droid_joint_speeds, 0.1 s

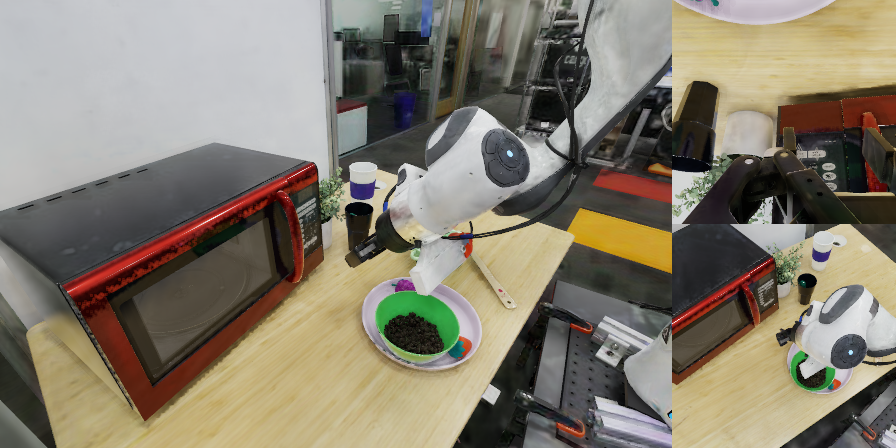R joints -13 4 27 -141 -99 161 115, 533 136 162, 62 -15 -77, 19 98 -4, 53. Camera 273 581 554, 50 -69 -53, -81 -58 0

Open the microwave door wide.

[0.11, 0.15, 0.03, 0.13, -0.16, -0.22, 0.19, 0.39]
